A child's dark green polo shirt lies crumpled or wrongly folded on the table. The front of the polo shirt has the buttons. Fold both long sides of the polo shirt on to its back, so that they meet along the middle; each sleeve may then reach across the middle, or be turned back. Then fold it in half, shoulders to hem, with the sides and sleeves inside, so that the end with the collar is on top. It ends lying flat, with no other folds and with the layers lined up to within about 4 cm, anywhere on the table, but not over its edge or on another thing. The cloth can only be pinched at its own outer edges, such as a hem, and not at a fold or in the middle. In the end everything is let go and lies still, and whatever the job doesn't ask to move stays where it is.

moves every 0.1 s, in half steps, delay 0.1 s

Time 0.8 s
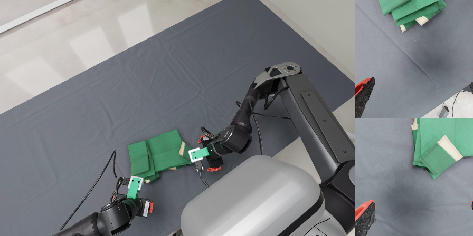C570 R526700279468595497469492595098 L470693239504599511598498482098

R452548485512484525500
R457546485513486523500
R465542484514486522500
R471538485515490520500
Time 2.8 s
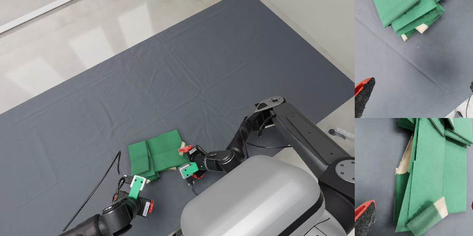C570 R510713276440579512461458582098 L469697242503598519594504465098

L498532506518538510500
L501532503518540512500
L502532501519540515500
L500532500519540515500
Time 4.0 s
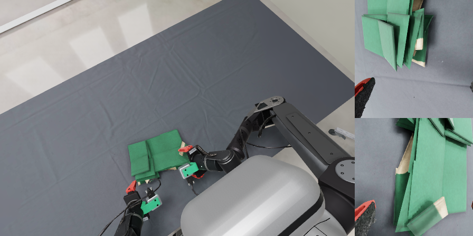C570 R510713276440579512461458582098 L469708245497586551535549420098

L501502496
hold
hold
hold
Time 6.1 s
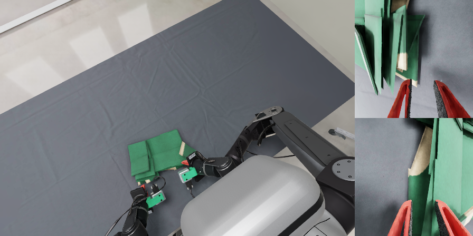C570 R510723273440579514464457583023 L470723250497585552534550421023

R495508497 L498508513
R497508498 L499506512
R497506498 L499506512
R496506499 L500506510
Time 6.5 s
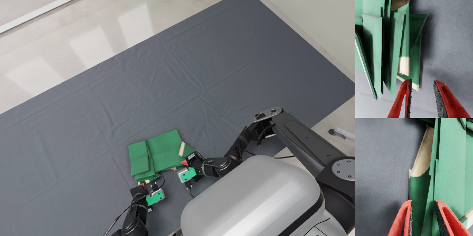C570 R510724273440579514464457583023 L470725251497585552534550421022

R496506499 L500506510
R497506498 L500504510
R497506498 L500504510
R498504496 L500502510
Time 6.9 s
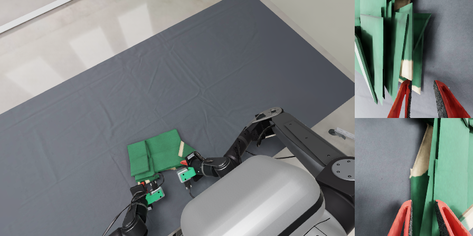C570 R509725273440579514464457583023 L469726253497585552534550421022

R497504498 L502502508
R497504498 L502502508
R498504499 L502504508
R498504499 L500504507
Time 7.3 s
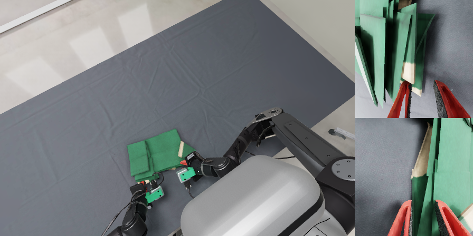C570 R509726273440579514464457583023 L469727253497585552534550421022

R498506499 L502502508
R498506499 L500502507
R498504499 L500502510
R498504499 L499504509
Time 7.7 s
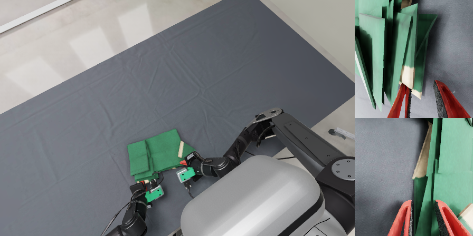C570 R509726273440579514464457583023 L468727254497585552534550421022

R497504498 L502502508
R497504498 L502502508
L503500507
L501500506
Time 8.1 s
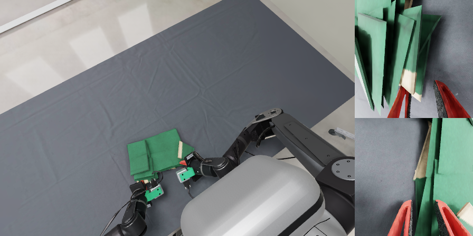C570 R508727273440578514464457583023 L468728255497585552534550421022

L502500504
L502500504
hold
hold
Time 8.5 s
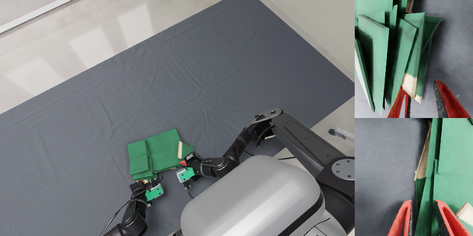C570 R508727273440578514464457583023 L468728255497585552534550421022

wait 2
R500502500 L500502500
R500504500 L500504500
R500506500 L500506500
R502506501 L501506498
R502506501 L501506498
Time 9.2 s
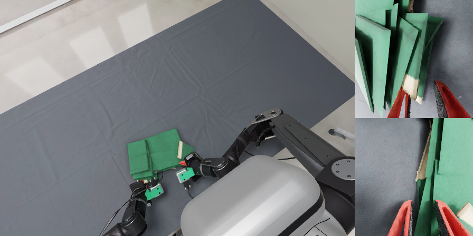C570 R508728273439578514464457583023 L468728256497585552534550421022

R502506501 L503506499
R502508501 L501508498
R502508501 L503508499
R502508501 L503508499
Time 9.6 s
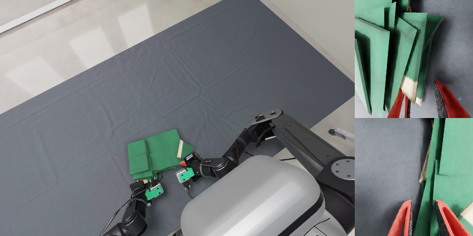C570 R508729273439578514464457583023 L468729255497585552534550420022

R502506501 L503506499
R503506502 L501508498
R500500500 L500500500
L500500500
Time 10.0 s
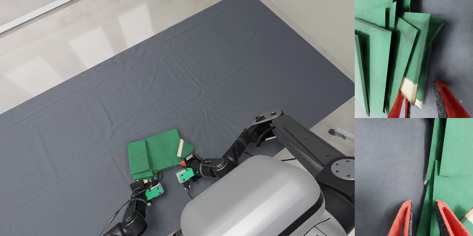C570 R508729273439578514464457583023 L468729256497585553534551421022

hold
hold
L503500499
L503496499
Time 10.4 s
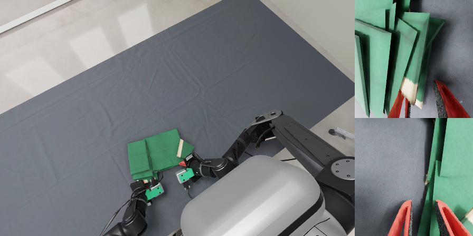C570 R508729273439578514464457583023 L468729256497585553534551421022

L501494498
L500494500
L498494499
R500500500500500500478 L498496499502500501477
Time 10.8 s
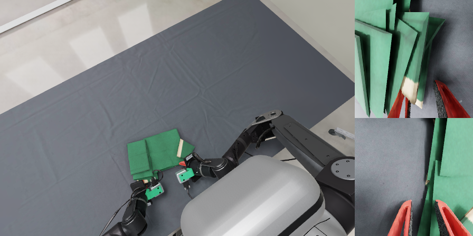C570 R508729273439578514464457583023 L468729256497585552534550420022

R500500500500500500478 L498498499502500501477
R500500500500500500491 L498498499500500500490
hold
hold
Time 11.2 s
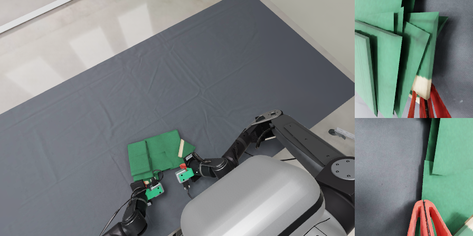C570 R508729273439578514464457583000 L469729256497585553534550420000

hold
hold
hold
hold
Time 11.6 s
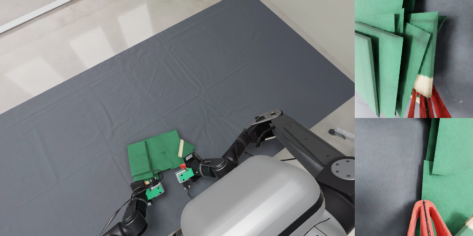C570 R508729273439578514464457583000 L469729256497585553534551420000

hold
hold
hold
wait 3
R502490501 L500500500500500500524
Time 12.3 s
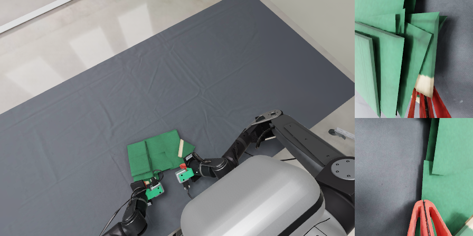C570 R508729273439578514464457583000 L469729256497585553534551421000

R503480502 L500500500500500500524
R502476501 L500500500500500500517
R498480503
R501482503501500503524
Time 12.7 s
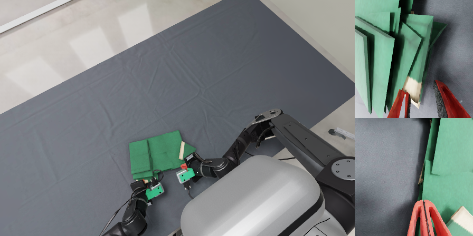C570 R508727272440579514463458583000 L469729256497585553534550420023

R503482502499500502524
R505482503500500500517
R503482507
R502484504
